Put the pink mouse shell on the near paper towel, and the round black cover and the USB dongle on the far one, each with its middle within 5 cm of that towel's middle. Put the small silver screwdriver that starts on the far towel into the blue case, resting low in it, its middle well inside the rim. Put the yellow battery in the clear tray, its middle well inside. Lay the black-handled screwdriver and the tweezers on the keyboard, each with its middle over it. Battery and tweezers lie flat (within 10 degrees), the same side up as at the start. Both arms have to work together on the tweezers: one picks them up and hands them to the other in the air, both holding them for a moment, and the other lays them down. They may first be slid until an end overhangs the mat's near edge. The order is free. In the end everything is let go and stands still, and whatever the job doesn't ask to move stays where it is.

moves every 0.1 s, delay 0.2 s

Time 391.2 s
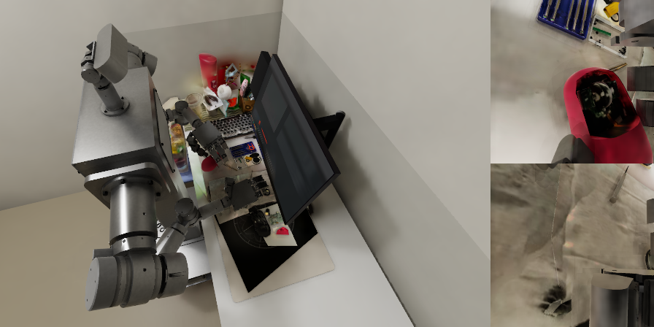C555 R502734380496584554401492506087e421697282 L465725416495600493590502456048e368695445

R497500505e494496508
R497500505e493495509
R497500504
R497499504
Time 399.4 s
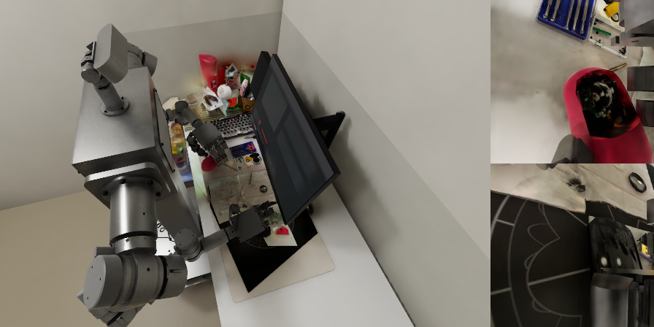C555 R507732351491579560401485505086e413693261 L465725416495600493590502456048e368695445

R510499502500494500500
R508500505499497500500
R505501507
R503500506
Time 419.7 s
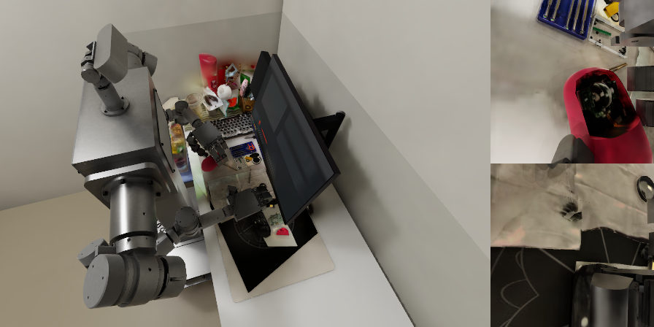C555 R505732364497591542401493509086e406689284 L465725416495600493590502456048e368695445

R501500509
R501503505
R501507504
R500507502
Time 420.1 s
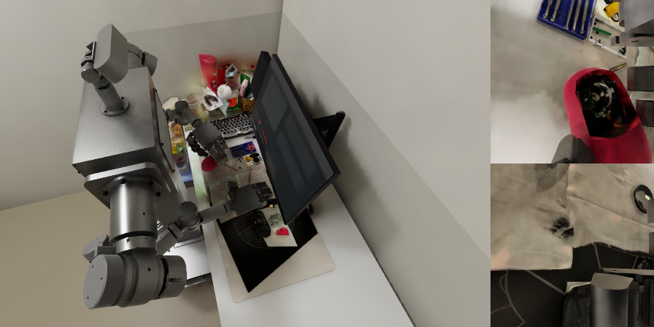C555 R506733369497591542401493509086e408689287 L465725416495600493590502456048e368695445

R500506500
R501504496
R501501491e502503490
R501500490e501503490
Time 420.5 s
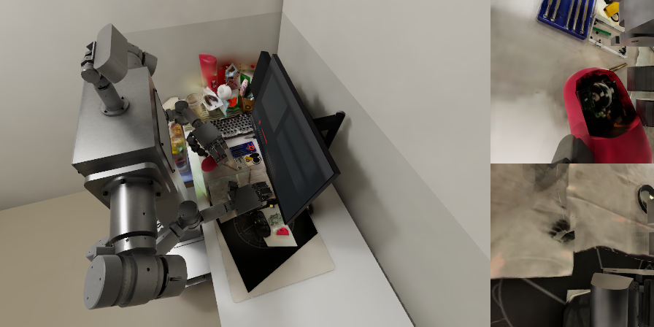C555 R506735370497591542401493509086e410691287 L465725416495600493590502456048e368695445

R501500491
R501500494
R501500495
R501500494
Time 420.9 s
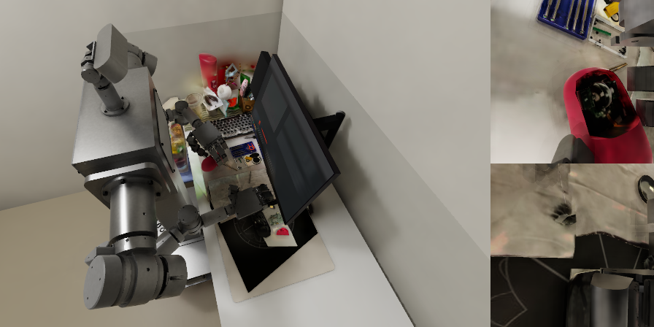C555 R507735367498591542401493509086e410692283 L465725416495600493590502456048e368695445

R501500493
R500500493
R500500494
R501501495
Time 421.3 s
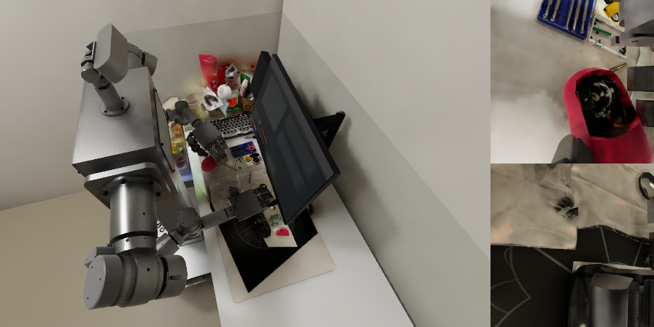C555 R507735365497590543401493509086e410692282 L465725416495600493590502456048e368695445

R501501495
R500500497
R498497500
R497493502
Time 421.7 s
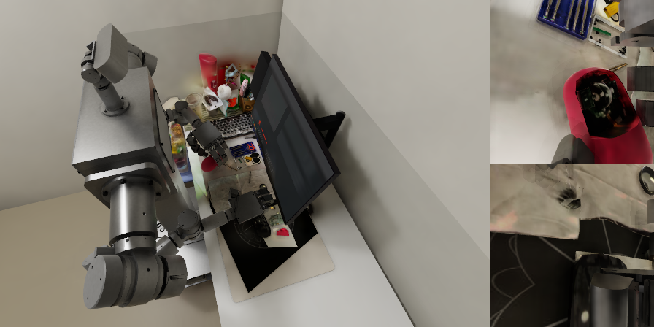C555 R507735363497590543401493509087e409691281 L465725416495600493590502456048e368695445

R497492502
R497492502
R498495501
hold
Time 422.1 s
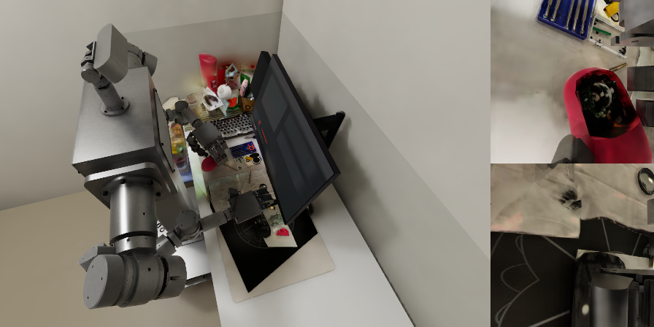C555 R507733362498591541401493509086e407690282 L465725416495600493590502456048e368695445

hold
hold
R499500506502500501500
R498500512504500501500
R497500514504500501500
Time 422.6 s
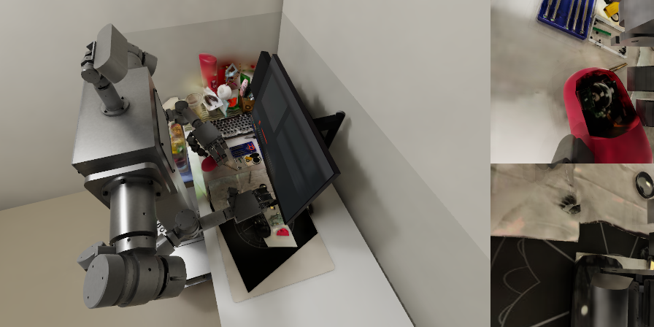C555 R506732362498591542401493509087e406689282 L465725416495600493590502456048e368695445

R497500513503499501500
R497503513503499501500
R497504512503500501500
R498503508
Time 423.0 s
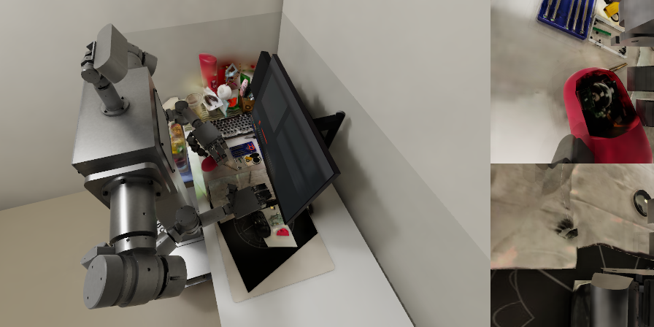C555 R505732368495588547401491508086e409691283 L465725416495600493590502456048e368695445

R500504503
R500506500
R500507500
R500507500
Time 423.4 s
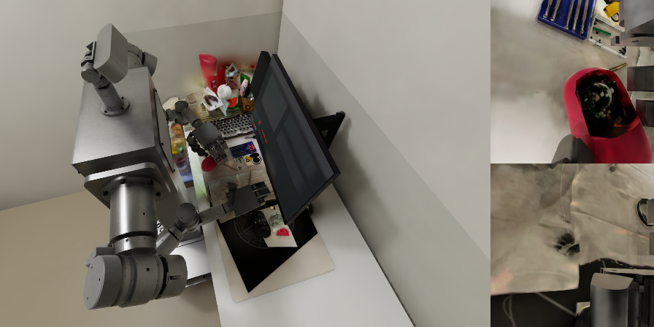C555 R504733371495587549401490508086e411692283 L465725416495600493590502456048e368695445

R500504497
R498501494
R498501493
R498501493
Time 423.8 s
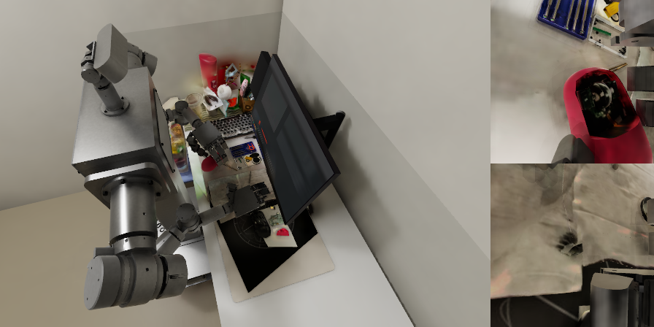C555 R504735371495586550401490508086e413693281 L465725416495600493590502456048e368695445

R499500493
R500501493
R501501493e502502491
R501501493
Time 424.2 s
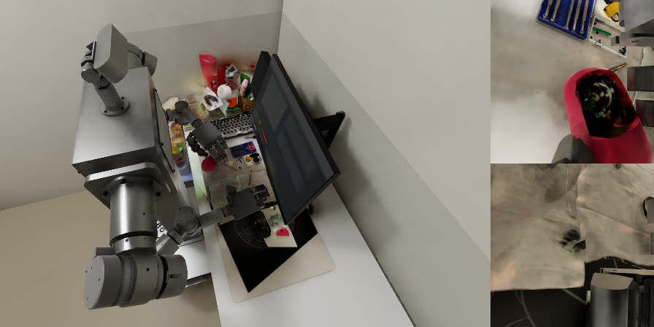C555 R504735368495586550401490508087e412693279 L465725416495600493590502456048e368695445

R501500495
R501500496
R501501495
R501501496
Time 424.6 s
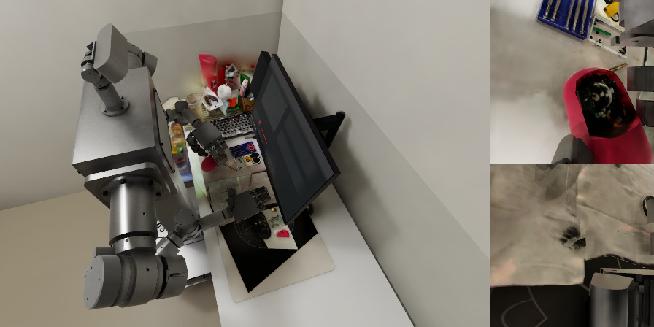C555 R504735366495586550401490507087e413694276 L465725416495600493590502456048e368695445

R500496498
R500491499
R499489500
R499489501
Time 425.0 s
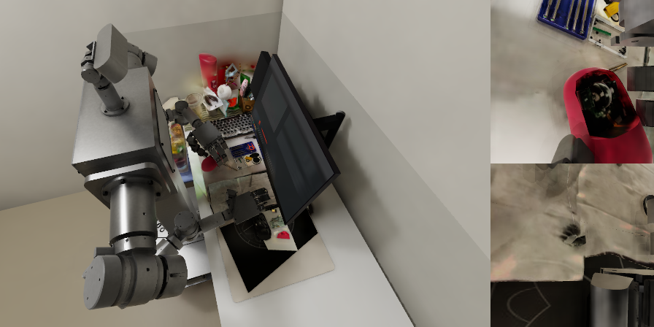C555 R504734364495587549401490508087e412693276 L465725416495600493590502456048e368695445

R500494501
hold
hold
hold
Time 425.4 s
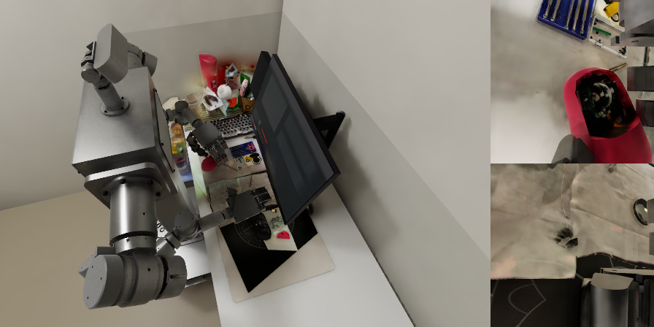C555 R504731364495587549401490508087e409691278 L465725416495600493590502456048e368695445

R504500499502499500493
R508500497503499500493
R509501497502500499500
R509501498502500499500
R508501498
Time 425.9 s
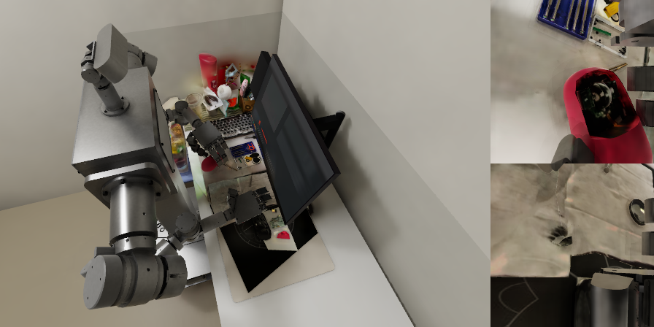C555 R506731364494586551401490507078e410693276 L465725416495600493590502456048e368695445

R507500498501499500500
R505500498
R505500498502500500493
R505500499502500500493
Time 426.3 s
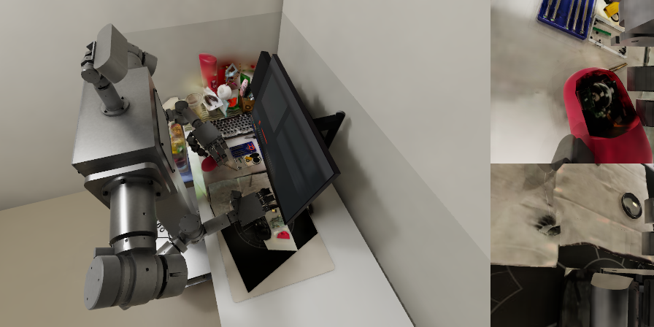C555 R509731363495585553401490506078e414694275 L465725416495600493590502456048e368695445

R505501498
R504501499
R504500499501500500500
R503500499
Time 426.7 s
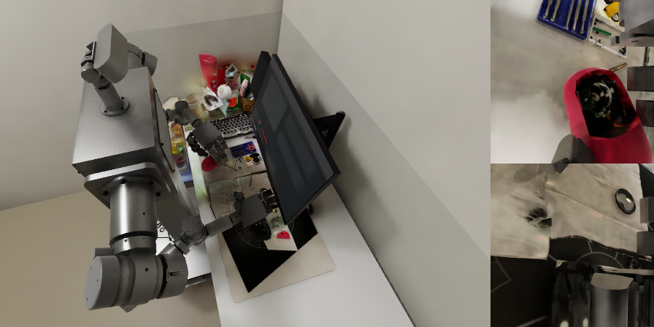C555 R511731362495583555401490506070e416695274 L465725416495600493590502456048e368695445

R503501499
R503500499501500500500
R503500499
R502500500
